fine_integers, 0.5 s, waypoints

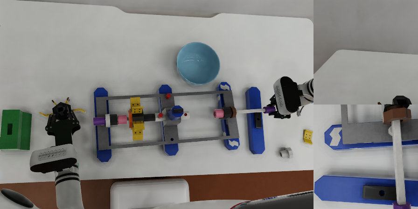R 326 -340 79, -5 1 -100, 100 6 -5, 22. L 323 330 86, 91 16 -39, 17 -99 0, 22. Camera 153 197 892, 23 -17 -96, -5 -98 17
32585,-33951,7876,-21227,-22562,493,2186,32309,32956,8607,-25346,-2201,-16753,2200

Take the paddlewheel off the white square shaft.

32559,-33973,7884,-21225,-22555,496,0,32229,32765,6987,-25393,-2192,-16720,0
